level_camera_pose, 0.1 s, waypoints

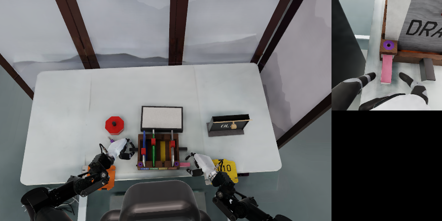R 119 1248 325, -72 69 -2, -9 -7 99, 40, tips -32 125 186, -37 179 193, -34 130 137, -57 132 135, -75 133 133. L -127 1249 393, 78 63 1, -1 0 100, 16, tips 46 131 181, 53 164 188, 48 129 136, 70 131 131, 89 132 128. Camera 1275, 2 90 43, 100 -2 0
R530812331428569498491493599040t500500500i500500500m500500500r500500500l500500500 L468812348578563501499500600016t500500500i500500500m500500500r500500500l500500500

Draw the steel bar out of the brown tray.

R530812331428569499491493599017t502507497i502489498 L468812348578563501499500600000
